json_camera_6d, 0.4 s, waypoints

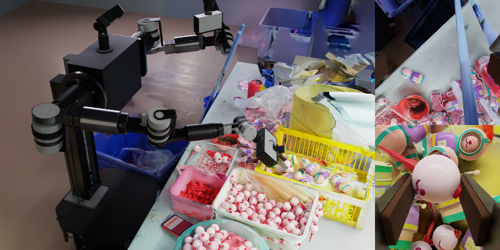R 407 162 1811, 69 58 43, -14 69 -71, 31. L 106 -408 2211, 2 82 57, 88 -29 38, 74. Camera 1271, 0 -83 -56
{"right": {"position": [0.407, 0.162, 1.811], "rotation": [0.711, -0.426, -0.560, -0.142, 0.693, -0.707], "gripper": 0.031}, "left": {"position": [0.106, -0.408, 2.211], "rotation": [-0.471, -0.494, 0.731, 0.882, -0.285, 0.376], "gripper": 0.074}}

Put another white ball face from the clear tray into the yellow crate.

{"right": {"position": [0.412, 0.172, 1.817], "rotation": [0.711, -0.425, -0.561, -0.143, 0.693, -0.706], "gripper": 0.019}, "left": {"position": [0.106, -0.408, 2.211], "rotation": [-0.471, -0.494, 0.731, 0.882, -0.285, 0.376], "gripper": 0.074}}
